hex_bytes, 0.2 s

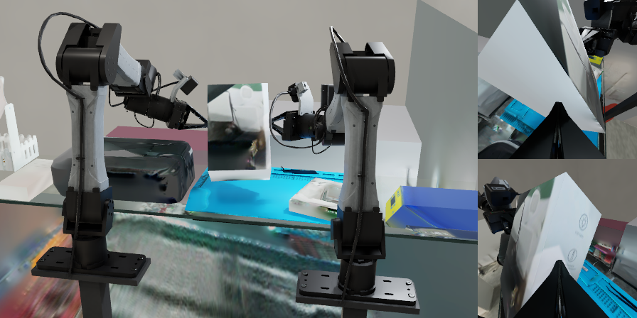R 84 394 1268, -76 12 64, 65 15 75, 0. L -87 397 1281, 91 37 16, 21 -11 -97, 0. Camera 580, 0 36 93, 100 0 0

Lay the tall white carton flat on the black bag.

8BA81F8267CB7C5855FFF8B08187598467E07B0FEB
